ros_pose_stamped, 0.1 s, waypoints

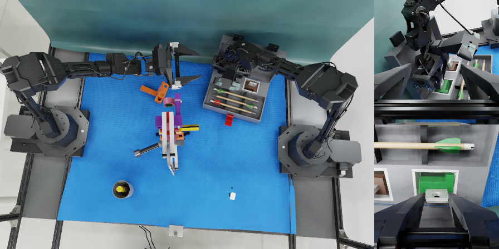R 276 -165 66, -2 -3 -100, 20 98 -4, 30. L 226 -32 228, 16 -98 -8, -96 -14 -25, 66. Camera -195 -21 1047, 25 1 -97, 8 -100 1
right_pose: {position: {x: 0.2757, y: -0.1645, z: 0.0663}, orientation: {x: -0.100, y: -0.995, z: 0.017, w: 0.010}}
right_gripper: {position: 0.0298}
left_pose: {position: {x: 0.2264, y: -0.0319, z: 0.2278}, orientation: {x: 0.497, y: -0.542, z: 0.566, w: 0.371}}
left_gripper: {position: 0.0657}

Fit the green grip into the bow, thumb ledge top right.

right_pose: {position: {x: 0.2783, y: -0.1617, z: 0.1060}, orientation: {x: -0.100, y: -0.995, z: 0.004, w: 0.004}}
right_gripper: {position: 0.0010}
left_pose: {position: {x: 0.2264, y: -0.0319, z: 0.2276}, orientation: {x: 0.500, y: -0.539, z: 0.566, w: 0.374}}
left_gripper: {position: 0.0661}
